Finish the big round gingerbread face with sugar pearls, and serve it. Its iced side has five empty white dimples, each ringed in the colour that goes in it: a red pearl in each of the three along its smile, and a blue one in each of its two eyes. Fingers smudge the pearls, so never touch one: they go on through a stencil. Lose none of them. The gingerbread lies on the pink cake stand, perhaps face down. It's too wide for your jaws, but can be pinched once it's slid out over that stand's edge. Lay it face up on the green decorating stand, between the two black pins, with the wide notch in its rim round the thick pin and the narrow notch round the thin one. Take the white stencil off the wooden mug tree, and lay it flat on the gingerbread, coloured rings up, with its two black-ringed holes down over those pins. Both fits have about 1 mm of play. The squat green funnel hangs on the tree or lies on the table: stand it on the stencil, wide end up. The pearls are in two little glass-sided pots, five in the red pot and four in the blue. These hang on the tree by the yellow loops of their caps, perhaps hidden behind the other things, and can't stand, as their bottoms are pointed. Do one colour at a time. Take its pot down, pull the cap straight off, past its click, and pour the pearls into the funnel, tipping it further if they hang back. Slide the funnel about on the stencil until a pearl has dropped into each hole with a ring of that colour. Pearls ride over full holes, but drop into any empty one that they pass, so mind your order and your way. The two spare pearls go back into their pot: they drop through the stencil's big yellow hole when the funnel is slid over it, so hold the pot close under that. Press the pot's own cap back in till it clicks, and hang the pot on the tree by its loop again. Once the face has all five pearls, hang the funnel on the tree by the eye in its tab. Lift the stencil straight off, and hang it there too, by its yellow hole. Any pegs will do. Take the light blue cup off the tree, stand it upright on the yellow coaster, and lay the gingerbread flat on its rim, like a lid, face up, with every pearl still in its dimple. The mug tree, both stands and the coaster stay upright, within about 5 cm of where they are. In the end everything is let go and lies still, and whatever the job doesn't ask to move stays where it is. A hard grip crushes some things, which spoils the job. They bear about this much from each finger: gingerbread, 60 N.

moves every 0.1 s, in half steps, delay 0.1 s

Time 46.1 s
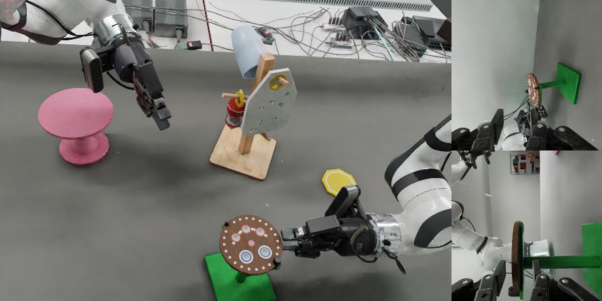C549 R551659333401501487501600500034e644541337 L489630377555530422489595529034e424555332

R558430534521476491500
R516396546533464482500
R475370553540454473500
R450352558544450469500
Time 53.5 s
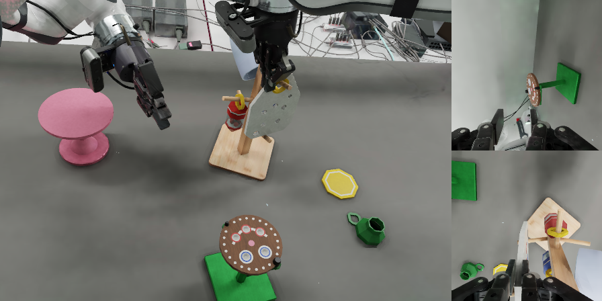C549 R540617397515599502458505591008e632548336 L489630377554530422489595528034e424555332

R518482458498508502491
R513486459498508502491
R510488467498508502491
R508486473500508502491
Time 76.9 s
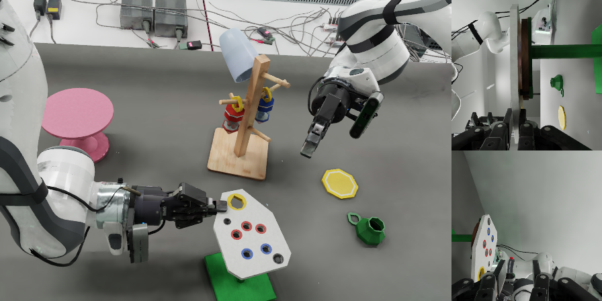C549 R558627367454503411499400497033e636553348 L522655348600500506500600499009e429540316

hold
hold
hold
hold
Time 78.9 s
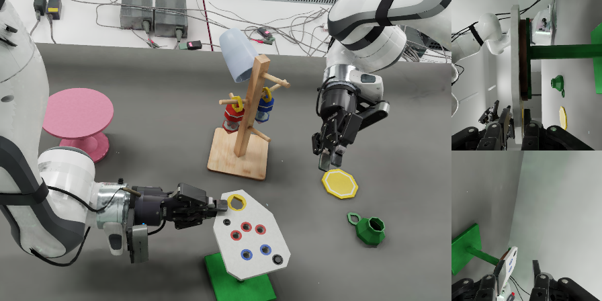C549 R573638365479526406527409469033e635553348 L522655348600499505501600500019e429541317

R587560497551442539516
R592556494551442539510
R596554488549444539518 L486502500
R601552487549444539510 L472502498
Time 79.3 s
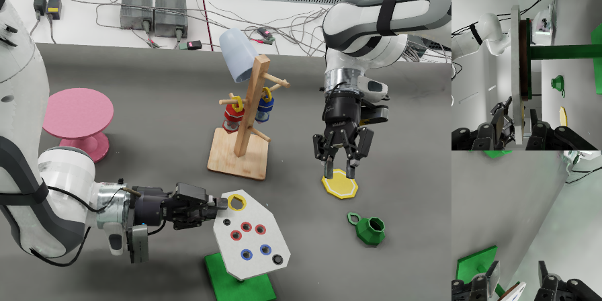C549 R584649367498552414555429456049e637548342 L522655347600499505501600500034e429541317

R603550485548442536518 L456502498
R603550483548442536510 L444498497
R601550483548442536509 L432492497
R599550483548440536500 L420488498
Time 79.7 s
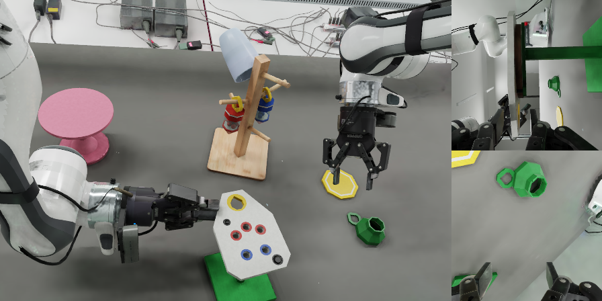C549 R595658367506572431576452456067e645539332 L517657347600501504499600500034e428541317

R599548483548440536500 L422486498
R597546482550438537500 L430482497
R595544482550438537500 L452480496
R593542482550438537500 L472480496
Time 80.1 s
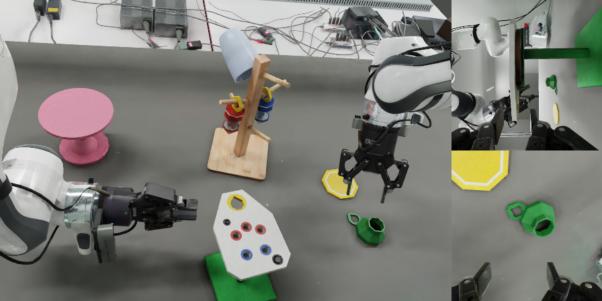C549 R605667367506587451590474466068e655532324 L508658347600500504500600499034e424541318

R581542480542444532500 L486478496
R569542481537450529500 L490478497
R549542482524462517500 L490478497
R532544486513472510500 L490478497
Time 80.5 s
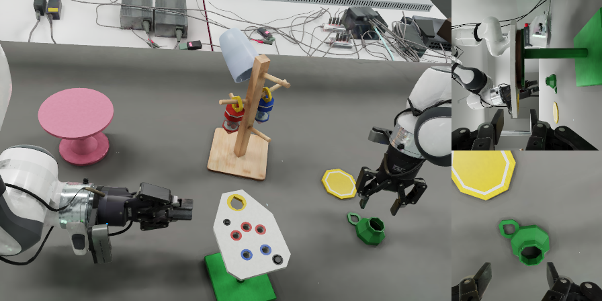C549 R617676365499597475599498485068e670528316 L506658347600500504500600498034e423541318

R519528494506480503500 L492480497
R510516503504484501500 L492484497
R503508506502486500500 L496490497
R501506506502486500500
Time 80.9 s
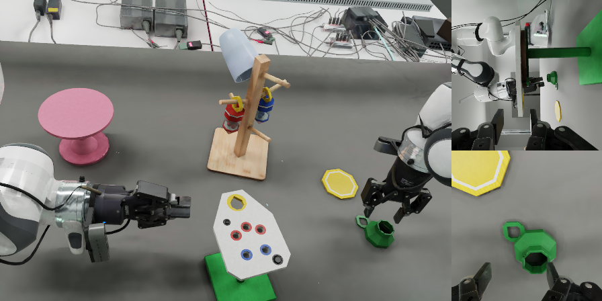C549 R620680363497598479599500489068e671527315 L504655347600500505500600500034e422539316

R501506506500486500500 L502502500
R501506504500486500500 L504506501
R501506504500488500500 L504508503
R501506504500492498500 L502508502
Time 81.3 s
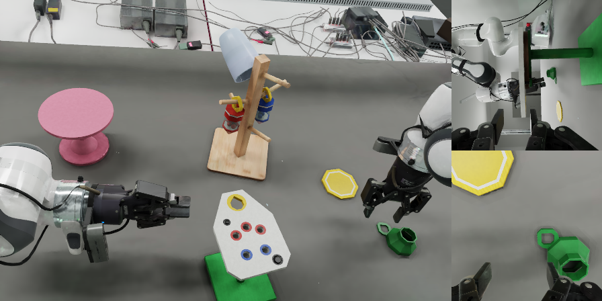C549 R620680363497598479600501493068e671527315 L504654346600500505500600500034e422538314

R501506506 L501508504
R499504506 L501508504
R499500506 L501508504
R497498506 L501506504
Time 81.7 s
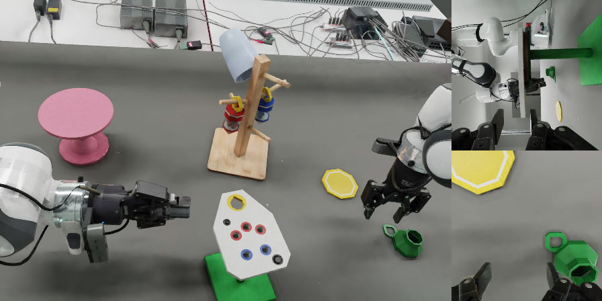C549 R620681363498598479600501496068e670528315 L504654346600500505500600500034e422538314

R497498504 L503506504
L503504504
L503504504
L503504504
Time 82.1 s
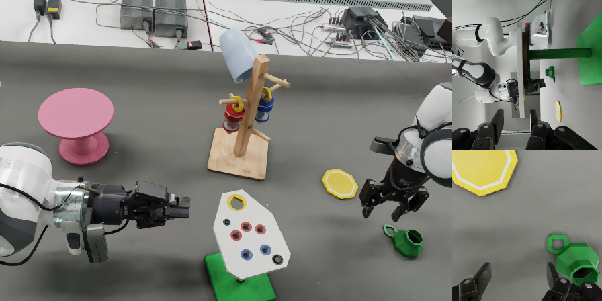C549 R620681364498598480600501496068e670528316 L504655346600500505500600500034e422538314

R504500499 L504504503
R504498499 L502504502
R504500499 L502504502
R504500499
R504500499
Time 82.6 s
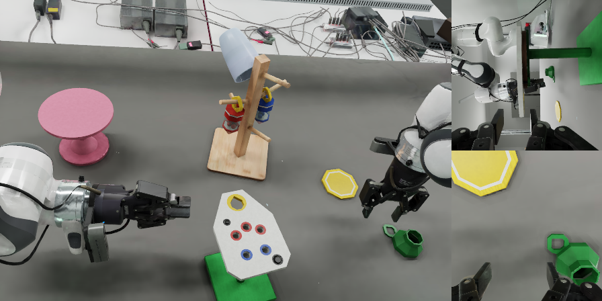C549 R620681364498598480600501496068e670528316 L504655347600500505500600500034e422539315

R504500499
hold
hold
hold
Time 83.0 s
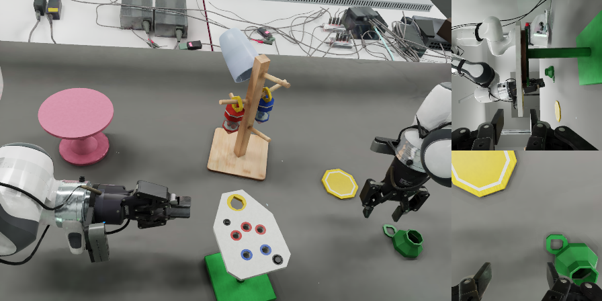C549 R620681364499598480600501496068e670528316 L504655347600500505500600499034e422539315

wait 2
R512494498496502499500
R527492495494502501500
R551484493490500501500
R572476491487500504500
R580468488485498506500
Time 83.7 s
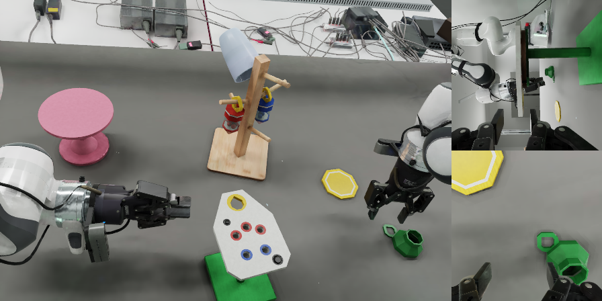C549 R625681363501597476600497495068e671528316 L504655347600500505500600499034e422539315

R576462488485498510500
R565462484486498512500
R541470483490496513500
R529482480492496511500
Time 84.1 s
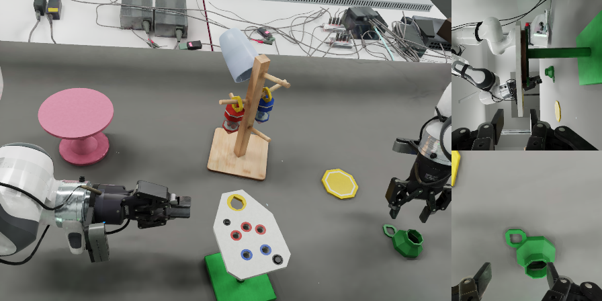C549 R637678363502595468600496494068e676527314 L504655347600500505500600499034e422539315

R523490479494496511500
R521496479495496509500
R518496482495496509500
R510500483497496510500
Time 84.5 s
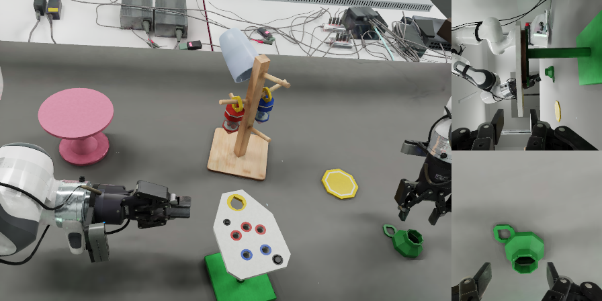C549 R642678361501593464600497494068e678527314 L504655347600500505500600499034e422539315

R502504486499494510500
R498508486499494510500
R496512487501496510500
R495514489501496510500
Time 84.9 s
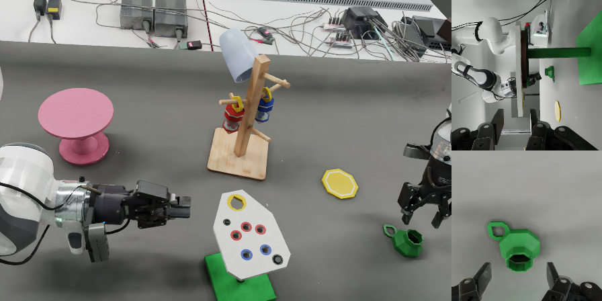C549 R643679359501593463600497495068e679527314 L504655347600500505500600499034e422539315

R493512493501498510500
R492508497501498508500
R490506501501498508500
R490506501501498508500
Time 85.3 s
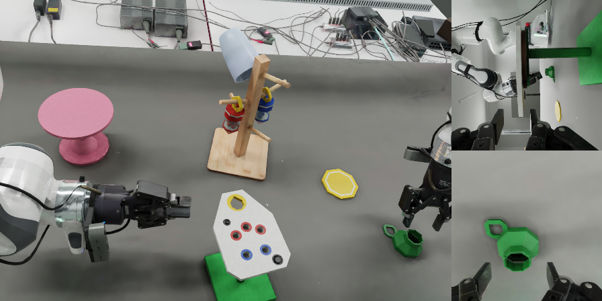C549 R644679358501593462600497495068e679527314 L504655347600500505500600499034e422539315

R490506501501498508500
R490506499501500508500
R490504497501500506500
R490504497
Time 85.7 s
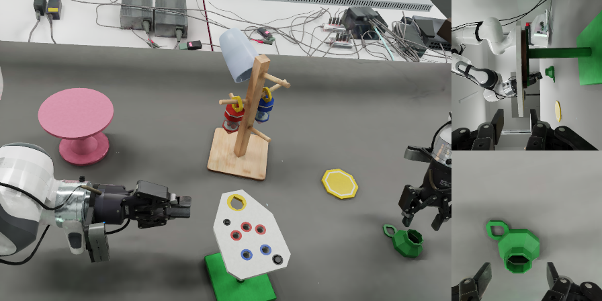C549 R644680359499593463600499496068e679527314 L504655347600500505500600499034e422539315

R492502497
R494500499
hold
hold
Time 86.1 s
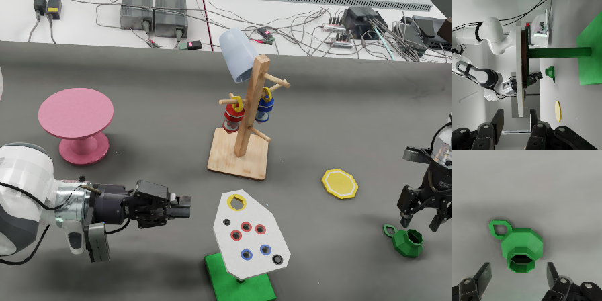C549 R642680358498593463600501496068e679527314 L504655347600500505500600499034e422539315

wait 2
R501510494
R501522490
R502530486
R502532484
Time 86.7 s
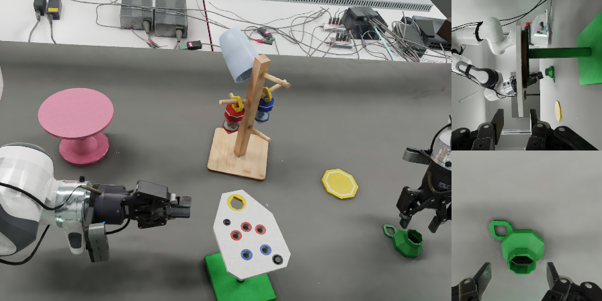C549 R642681358497593464600501496068e678527314 L504655347600500505500600499034e422539315

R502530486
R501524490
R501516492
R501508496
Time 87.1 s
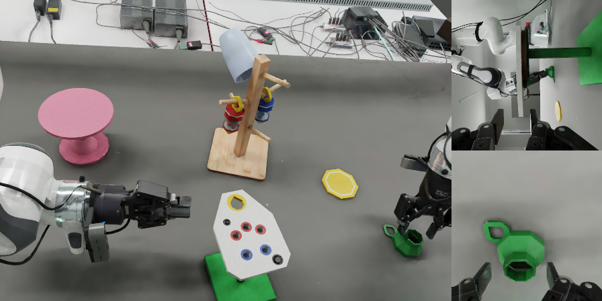C549 R643686356498593464600501496068e675528317 L504655347600500505500600499034e422539315

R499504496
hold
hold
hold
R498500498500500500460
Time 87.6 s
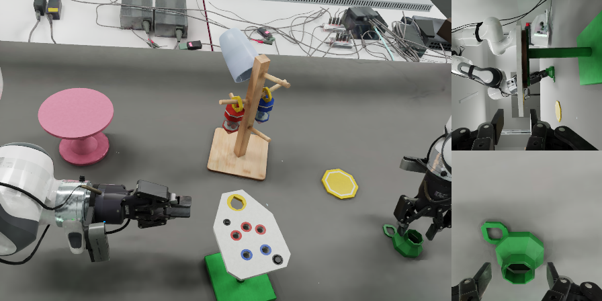C549 R643686356498593463600501496068e673528318 L505655347600500505500600500034e422539315

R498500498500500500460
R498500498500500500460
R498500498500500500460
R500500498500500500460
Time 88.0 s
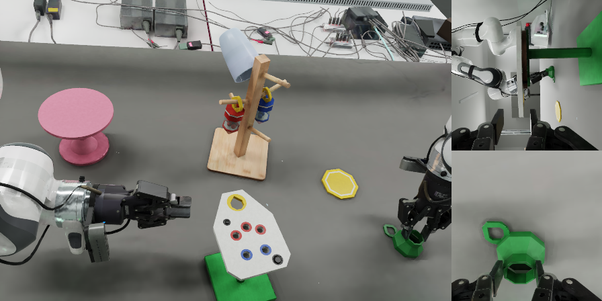C549 R643686356498593463600501496040e673528318 L504655347600500505500600500034e422539315

R500500498500500500460
R500500498500500500460
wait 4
R500490498
R500478500
R502462500
R502444500
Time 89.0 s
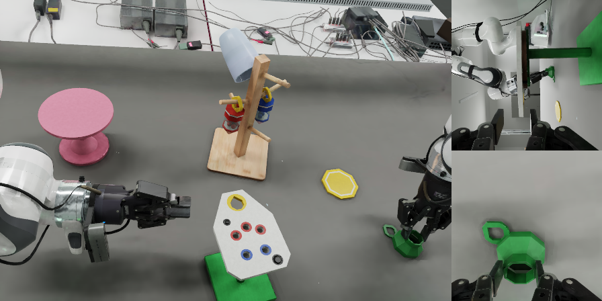C549 R642686355498593463600501497041e674528317 L504655347600500505500600500034e422539315

R504434501
R505428505
R507440507
R509454507
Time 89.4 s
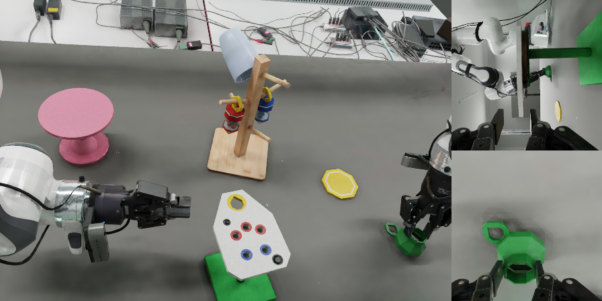C549 R641682355498593462600502497041e678527314 L504655347600500505500600500034e422539315

R511468506
R516478502501504494490
R518482502501502494490
R518482502501502494490
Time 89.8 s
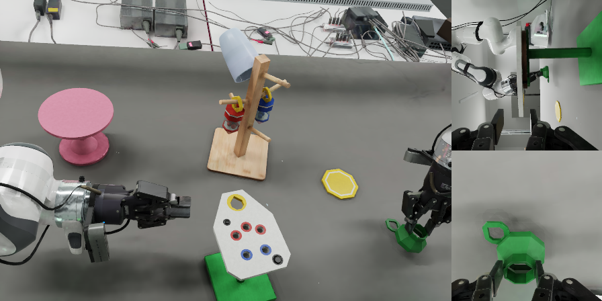C549 R641678355496593463600503497041e682527311 L504655347600500505500600500034e422539315

R514482504
R508484503
R502490502
hold
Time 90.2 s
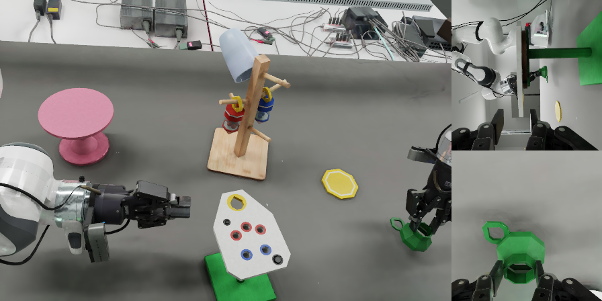C549 R642677356497593463600501496041e684527309 L504655347600500505500600500034e422539315

hold
R502506498
R502506498
R502504500
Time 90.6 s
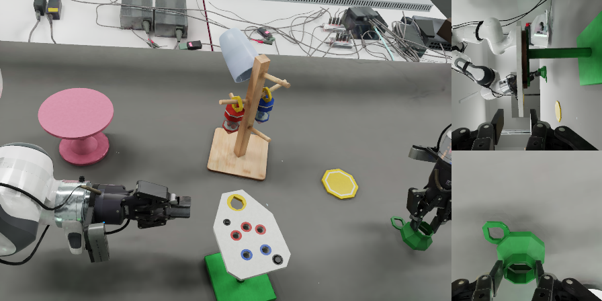C549 R642676355497593463600501496041e685527308 L504655347600500505500600500034e422539315

R502504502
R502504502
R502504502
R502504502
R502504502
R502504502
R500504502
R500504502
R500504502
R500504502
R500504502
R483494504499500508490 L506484503508500503500
R465486504500500518490 L513466508515500506500
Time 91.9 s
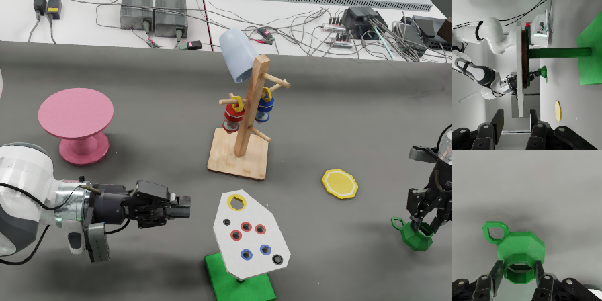C549 R643676355497593463600501496041e685527308 L504655347600500505500600500034e422539315

R427466505497498538490 L528434514533502512500
R391448504497496556490 L540408517548504518500
R360428508497496572490 L564388520564508520527
R343414510495496582490 L580380521574508522527
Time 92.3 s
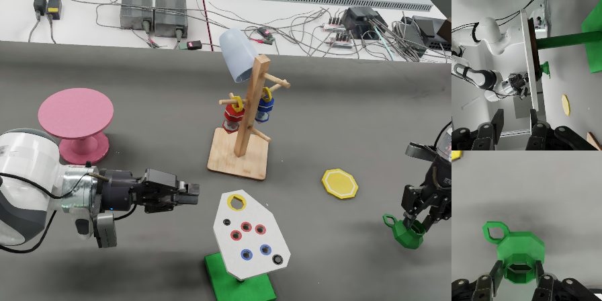C549 R637675356488592462599511496041e685527309 L508649350600502505497599510034e423534308

R335402509497496586490 L594390524578510520540
R334396507497496588490 L603402530578510520538
R334392507496498590490 L600432537566506519526
R335390509496498590490 L595460543556502517514
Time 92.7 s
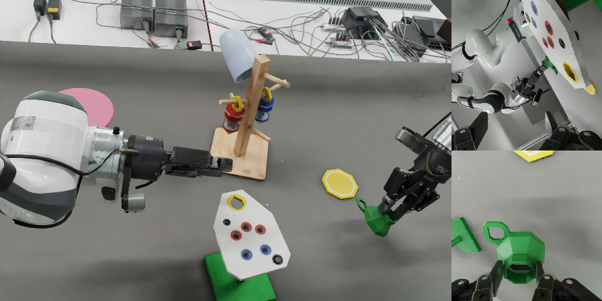C549 R616666357456581461588547497041e687528310 L521630353599511504489588545070e424526286

R339392513497498588490 L582490535537500513500
R342400520497498586490 L573510528521500507500
R343410526499500585490 L549518523512502504500
R343420530502500581490 L533524523508502503500
